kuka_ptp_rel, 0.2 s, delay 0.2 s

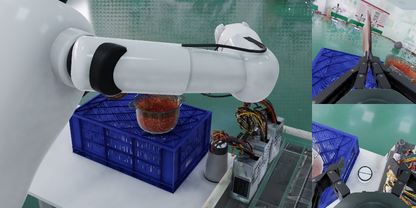R joints 112 -54 -79 78 -109 -51 103, 645 -108 355, 59 36 -72, 51 -86 -1, 93. L joints 1 70 6 -76 -17 52 66, 400 296 347, 100 -6 5, -7 -92 38, 2. Camera -416 -697 978, 67 56 -49, 65 -76 0

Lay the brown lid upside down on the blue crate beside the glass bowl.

L: PTP_REL {A1 -2.05, A2 -1.90, A3 5.37, A4 3.95, A5 -5.02, A6 2.93, A7 -16.88}
L: GRIP(0.0)
